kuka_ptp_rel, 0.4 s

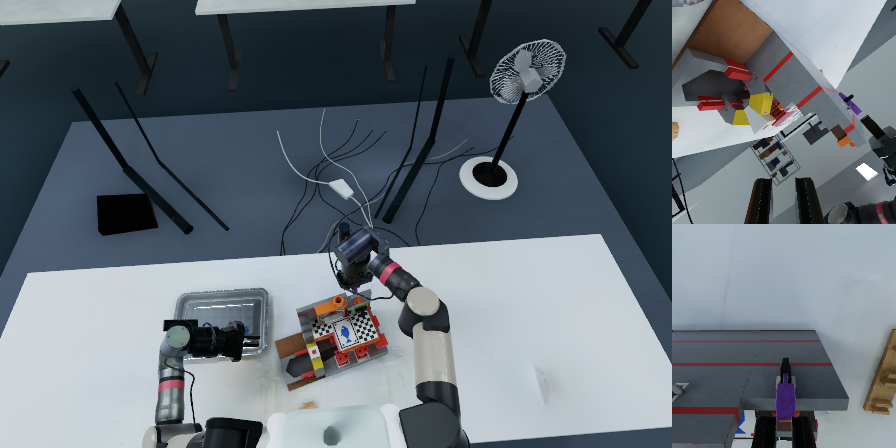R joints -102 -34 64 -47 -83 90 -68, 492 -102 226, -3 0 -100, 27 -96 -1, 9. L joints -24 43 12 -85 102 89 35, 342 230 186, 12 -88 -46, 80 -19 57, 14. Camera -96 -14 1426, 57 -3 -82, -8 -100 -2

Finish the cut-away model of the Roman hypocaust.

R: PTP_REL {A1 1.23, A2 -0.67, A3 0.28, A4 -2.34, A5 0.75, A6 -1.49, A7 1.28}
R: GRIP(0.0)
L: GRIP(13.9)
